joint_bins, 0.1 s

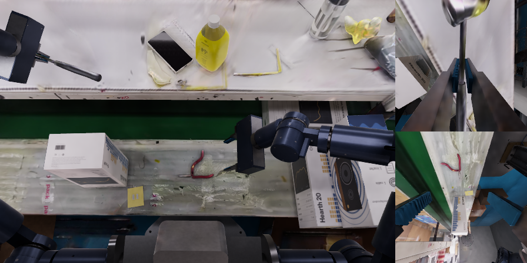R joints 28 73 147 100 130 -40 -28, 335 -108 355, -1 46 -89, -100 3 3, 91. L joints -58 64 57 -49 44 -84 104, 565 440 568, 43 4 -90, 86 -34 39, 9. Camera 74 -10 1261, 36 0 -93, 0 -100 0

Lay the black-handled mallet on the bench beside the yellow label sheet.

128 128 128 128 128 128 128 255 124 133 126 118 125 133 113 0
